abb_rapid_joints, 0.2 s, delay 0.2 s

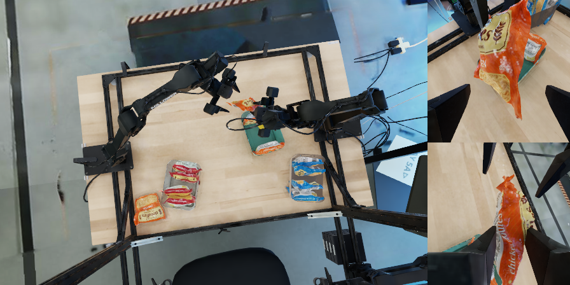R joints 3 76 73 -50 30 3, 70 -119 266, 48 54 -69, 88 -29 38, 26. L joints 25 120 123 -62 36 54, 114 -43 256, -36 -62 -70, -79 60 -12, 79. Camera -209 74 1448, 15 -2 -99, -15 -99 0
T_ROB_R: MoveAbsJ [2.6,76.5,73.3,-50.2,30.1,2.6], vmax, fine, tool0;
T_ROB_R: g_MoveTo 26.2;
T_ROB_L: MoveAbsJ [25.2,120.5,123.5,-62.0,36.0,53.7], vmax, fine, tool0;
T_ROB_L: g_MoveTo 78.8;

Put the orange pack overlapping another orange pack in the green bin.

T_ROB_R: MoveAbsJ [3.0,76.0,73.9,-51.3,30.3,3.3], vmax, fine, tool0;
T_ROB_R: g_MoveTo 0.0;
T_ROB_L: MoveAbsJ [25.6,120.2,123.7,-62.7,36.1,54.2], vmax, fine, tool0;
T_ROB_L: g_MoveTo 79.8;
